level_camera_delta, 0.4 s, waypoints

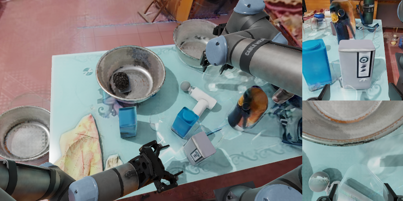R 324 632 523, 0 100 0, 100 0 -10, 70. L 138 631 146, 82 42 39, 43 0 -90, 88. Camera 751, 8 86 50, 100 -9 0

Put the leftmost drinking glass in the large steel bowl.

R430421508500491500459 L500500500500500500500
